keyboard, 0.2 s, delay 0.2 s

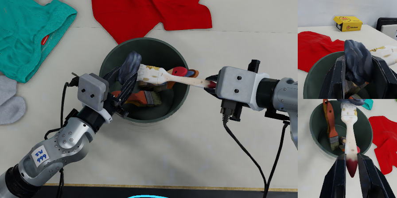R 127 603 218, -69 63 35, 19 -32 93, 14. L -29 643 254, 56 9 82, 82 -19 -54, 29. Camera 842, 2 95 30, 100 -2 0

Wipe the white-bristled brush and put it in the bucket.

R> d1 j1 x14 L> d21 r6 s7 x29
